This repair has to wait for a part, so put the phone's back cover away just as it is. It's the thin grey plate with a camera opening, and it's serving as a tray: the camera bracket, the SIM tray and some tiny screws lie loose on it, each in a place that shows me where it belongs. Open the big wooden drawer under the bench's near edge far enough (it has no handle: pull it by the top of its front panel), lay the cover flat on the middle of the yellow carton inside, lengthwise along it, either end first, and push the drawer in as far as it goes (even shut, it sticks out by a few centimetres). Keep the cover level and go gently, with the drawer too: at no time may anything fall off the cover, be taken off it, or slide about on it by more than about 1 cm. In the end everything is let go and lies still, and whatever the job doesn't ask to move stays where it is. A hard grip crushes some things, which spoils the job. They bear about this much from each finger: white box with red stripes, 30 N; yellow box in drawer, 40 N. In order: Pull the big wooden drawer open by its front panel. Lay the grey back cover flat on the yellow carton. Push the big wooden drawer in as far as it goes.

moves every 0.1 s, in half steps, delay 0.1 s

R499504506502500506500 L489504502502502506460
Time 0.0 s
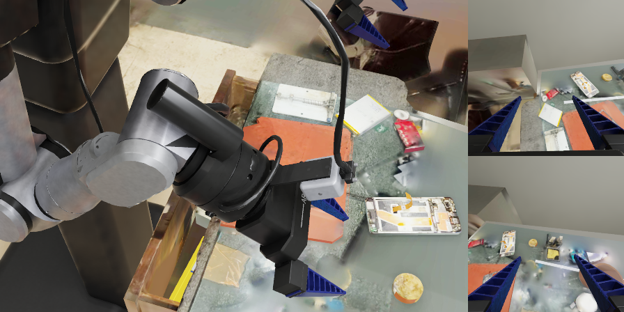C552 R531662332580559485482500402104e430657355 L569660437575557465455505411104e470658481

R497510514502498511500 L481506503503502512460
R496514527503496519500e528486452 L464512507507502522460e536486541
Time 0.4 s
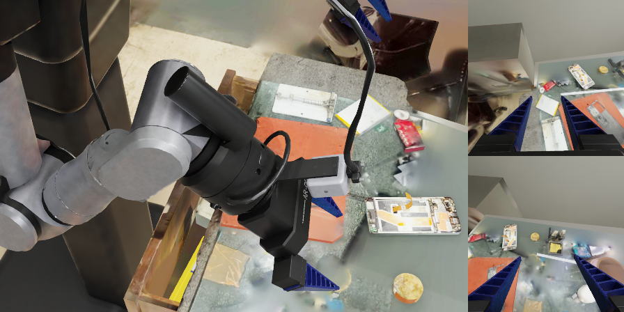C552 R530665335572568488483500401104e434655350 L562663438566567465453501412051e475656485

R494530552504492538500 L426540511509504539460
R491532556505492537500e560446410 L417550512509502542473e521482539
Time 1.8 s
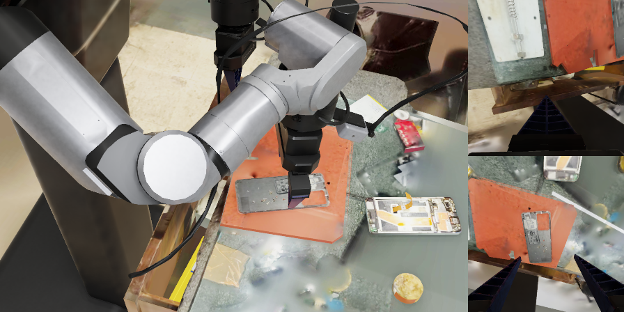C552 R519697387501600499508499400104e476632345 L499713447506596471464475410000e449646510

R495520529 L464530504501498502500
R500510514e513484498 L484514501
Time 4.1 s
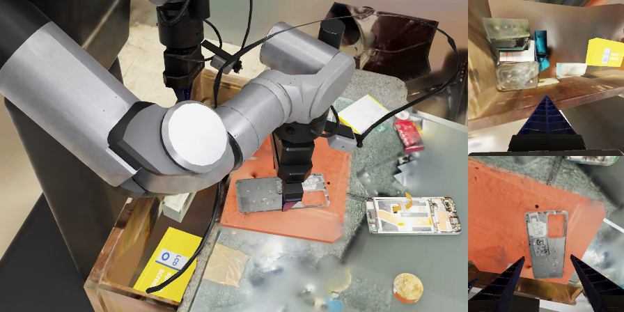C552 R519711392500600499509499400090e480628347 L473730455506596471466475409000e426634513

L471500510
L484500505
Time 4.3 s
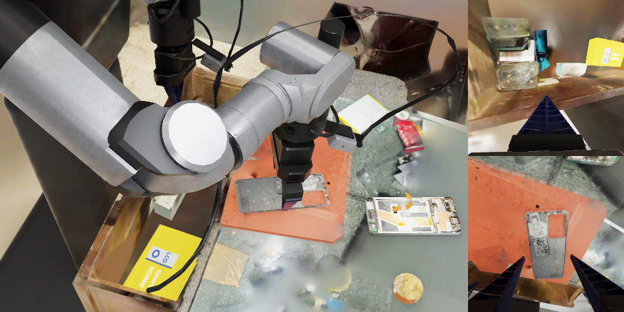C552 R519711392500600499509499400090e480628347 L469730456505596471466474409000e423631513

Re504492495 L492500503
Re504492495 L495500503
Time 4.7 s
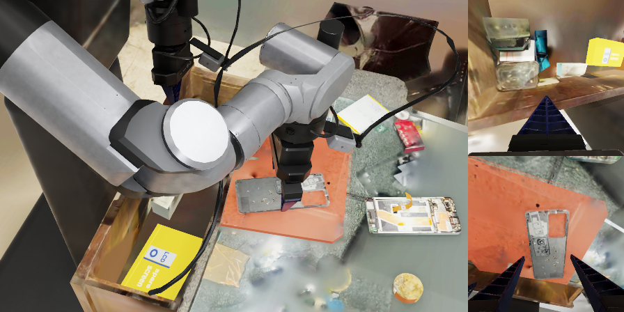C552 R518711392500600499509499400090e480628347 L468730456506596471466475409000e423631513

L494500502
L494500502
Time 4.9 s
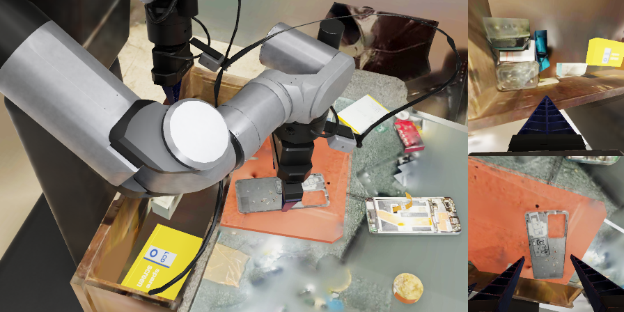C552 R518711392500600499509499400090e480628347 L468730456506596471466475409000e423631513

L494502502
L497502502
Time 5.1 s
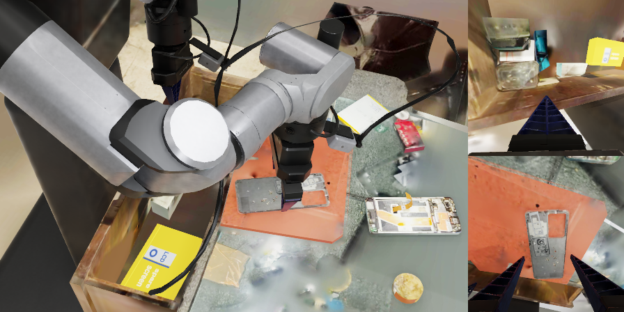C552 R518711392500600499509499400090e480628347 L468730456505596471466475409000e423631513

hold
hold
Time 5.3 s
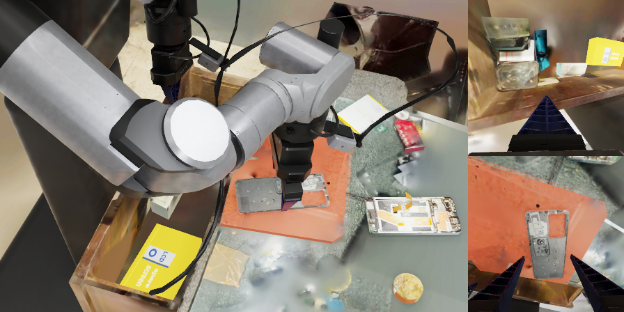C552 R518711392500600499509499400090e480627347 L468730456505596471466475409000e423630513

hold
R499506498500500500495
R501510497500500500495
R499510498
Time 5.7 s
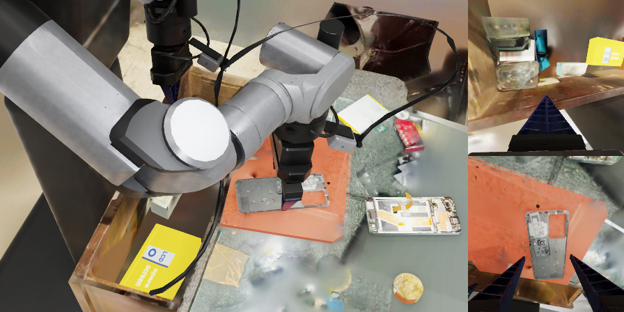C552 R519711392500600499509499400087e480627347 L468730457505596471466475409000e423630513

R498508501
R497508502
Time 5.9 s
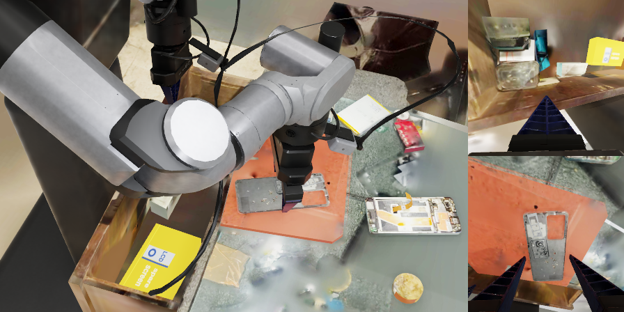C552 R519712391500600499509499400086e480628347 L468730457505596471466475409000e423630513

R498508501
R497508502
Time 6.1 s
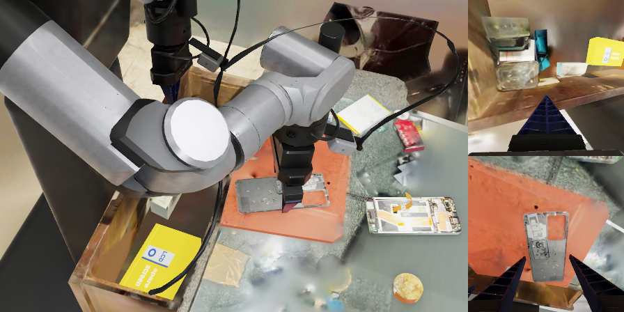C552 R519713391500600499509499400086e480628347 L468730457505596471466475409000e423630513

R497506502
R496508501
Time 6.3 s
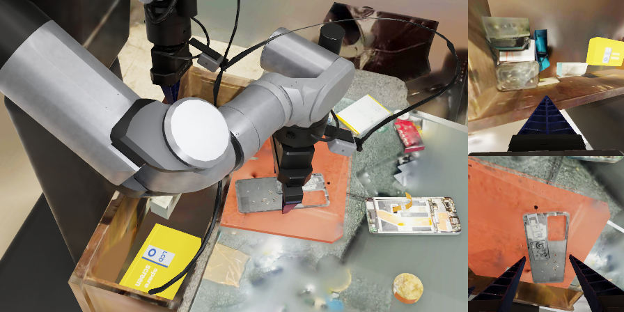C552 R519713391500600499509499400086e480628347 L468730457505596471466475409000e423630513

R498508501
R500500500
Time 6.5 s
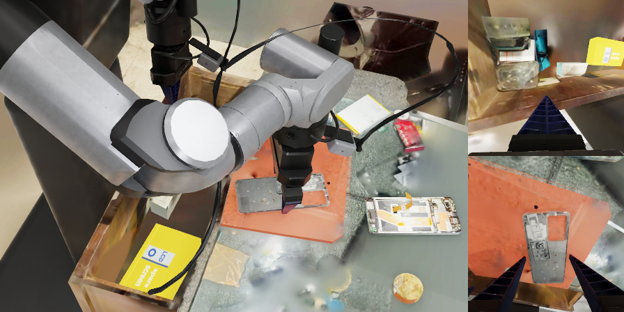C552 R519713392500600499509499400085e480628347 L468730457505596471466475409000e423630513

hold
R500498500
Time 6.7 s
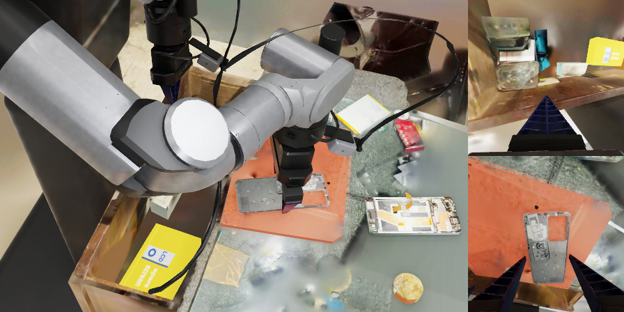C552 R519713392500600499509499400085e480628348 L468730457505596471466475409000e423630513

hold
R500502500500500500492
R499504498500500500492
R498504501500500500489
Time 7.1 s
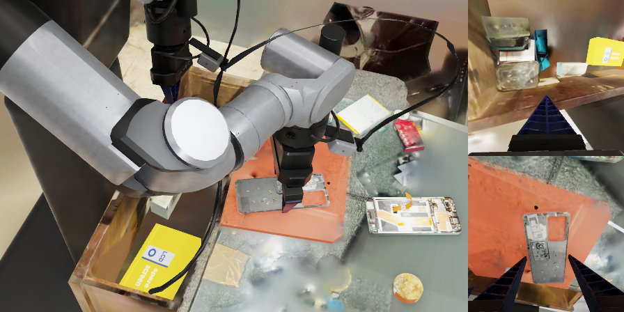C552 R519713392500600499509499400080e480628348 L468730457505596471466475409000e423630513

R497504499500500500493
R497504499
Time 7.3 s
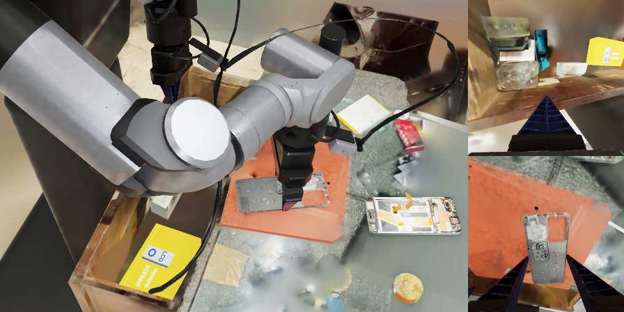C552 R519713392500600499509499400075e480628348 L468730457505596471466475409000e423630513

R497504499
R497504499
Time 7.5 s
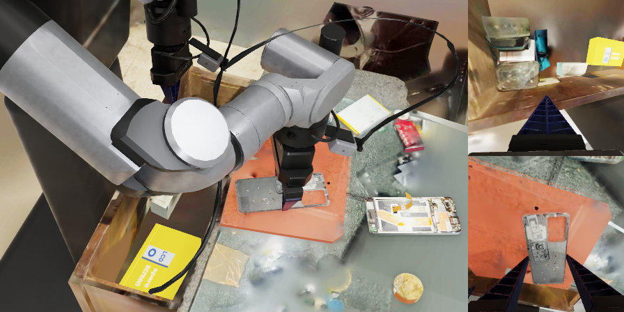C552 R519713392500600499509499400074e480628348 L468730457505596471466475409000e423630513

R497504499
R497504499500500500490
R497504499500500500490
R497504499500500500491
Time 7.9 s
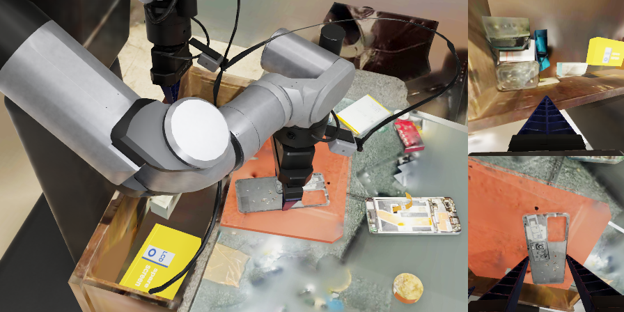C552 R519713392501600499509499400074e480628348 L468730457505596471466475409000e423630513

R497504499
R497504499
R497496499
R497488499
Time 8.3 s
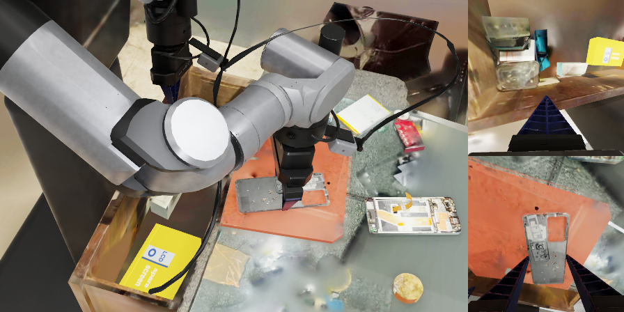C552 R519713392501600499509499400074e480628347 L468730457505596471466475409000e423630513

R497476499
R501468502
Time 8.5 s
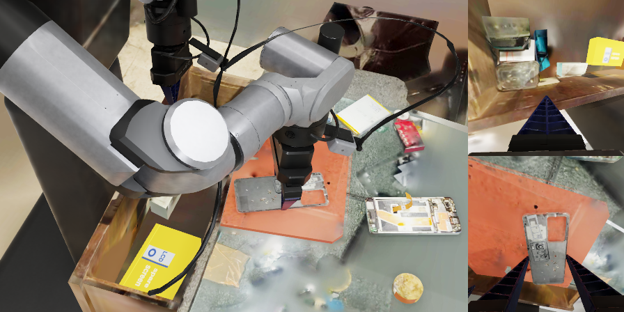C552 R519712391500600499509499400074e480628347 L468730457505596471466475409000e423630513

R501478502
R501492502
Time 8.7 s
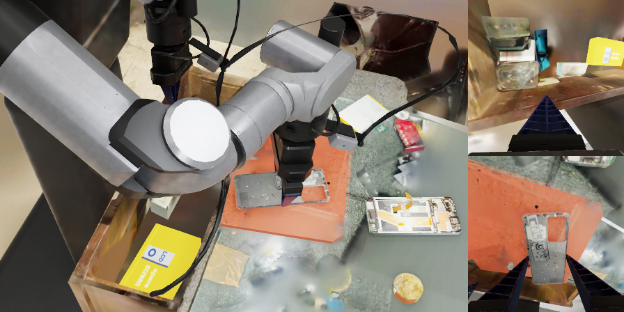C552 R519709391500600499509499400074e481627346 L468730457505596471466475409000e423630513

hold
hold
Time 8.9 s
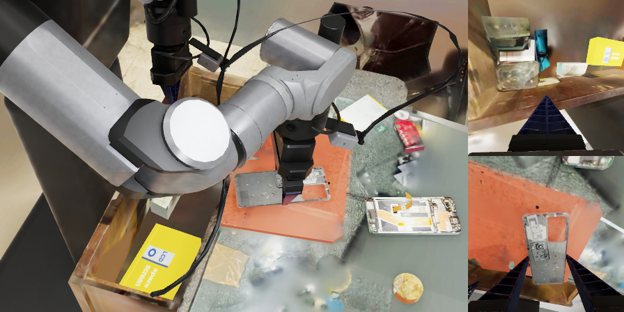C552 R519709391501600499509499400074e481626346 L468730457505596471466475409000e423630513

R493498500500494500490
R486498497500492500490
R471502493501482502490
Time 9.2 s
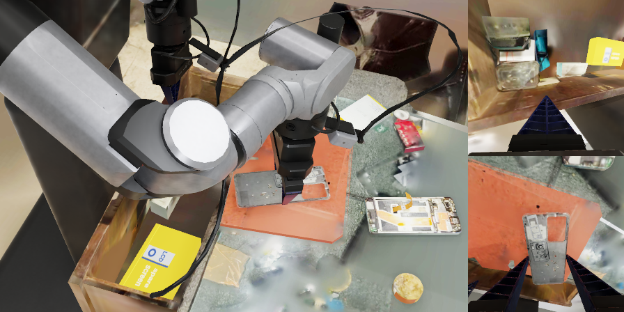C552 R518708391501600499511499401074e480626345 L468730457505596471466475409000e423630513

R457504490501474502490
R448502491498472501490
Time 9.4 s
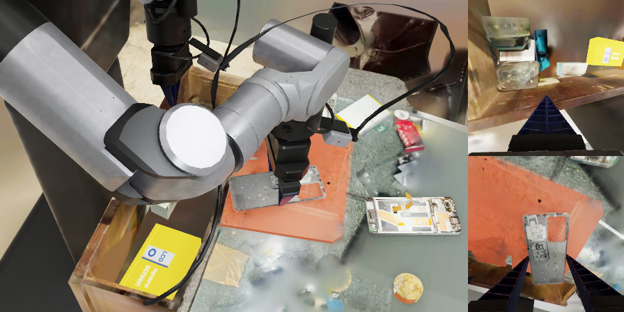C552 R516708390501600499518499402073e479627343 L468730457505596471466475409000e423630513

R446500490498468501490
R445502489500466500490
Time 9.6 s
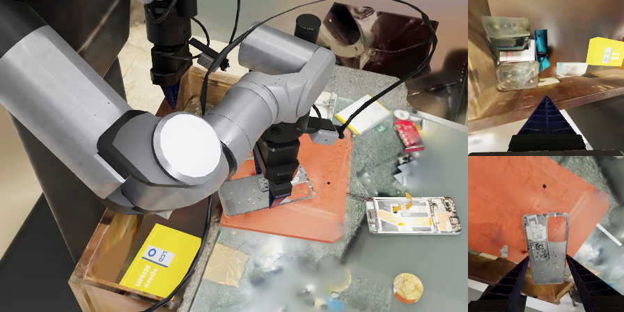C552 R510708389501600499528499404073e478627340 L468730457505596471466475409000e423630513

R446502488500468500490
R446502490501468502490
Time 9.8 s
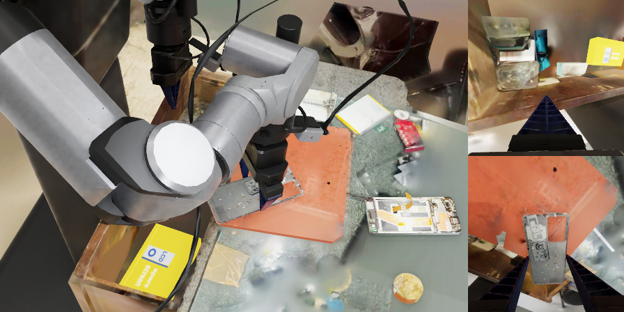C552 R505708388501600499539498408073e476627337 L468730457505596471466475409000e423630513

R445500489501468502490
R445502489500468500490
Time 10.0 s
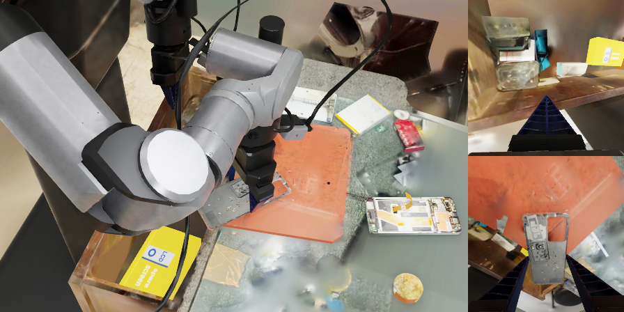C552 R500708386501600499549499413073e474627334 L468730457505596471466475409000e423630513

R446502490500468500490
R444500491501468502490
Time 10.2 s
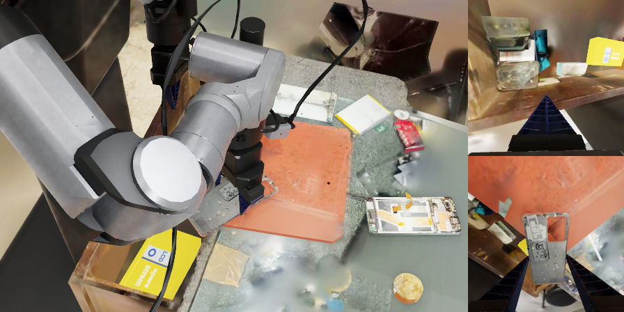C552 R495708385501600499559498419073e472626331 L468730457505596471466475409000e423630513

R445500489501468502490
R446502490500468500490
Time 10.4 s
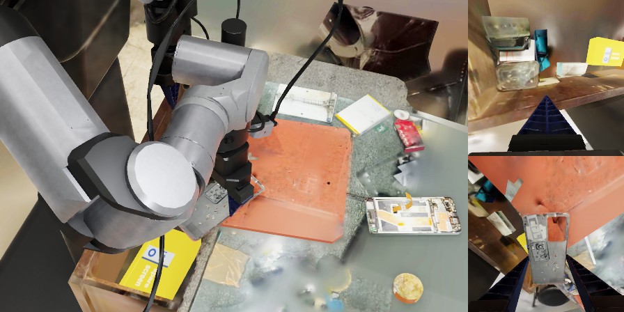C552 R490708384501600499568498426073e470626329 L468730457505596471466475409000e423630513

R446502490500468500490
R441502491501468502490
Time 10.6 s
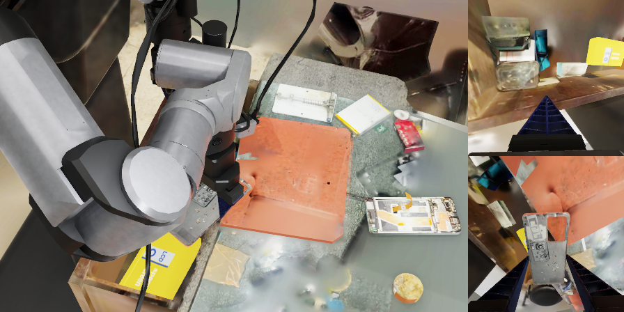C552 R485708382501600499576498435073e469625326 L468730457505596471466475409000e423630513

R442502488501468502490
R432514485501470502490
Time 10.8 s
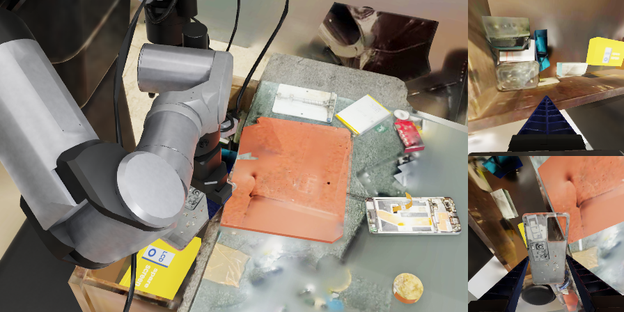C552 R479709381502600499583498444073e467625324 L468730457505596471466475409000e423630513

R426526482501474502490
R432552492501484502490
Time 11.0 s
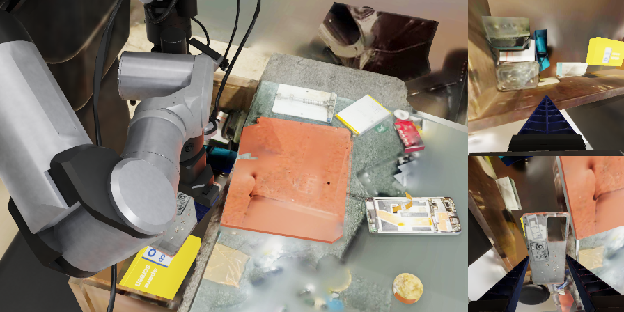C552 R473710379502600499588498452073e464625322 L468730457505596471466475409000e423630513

R446572502501492502490
R460586505
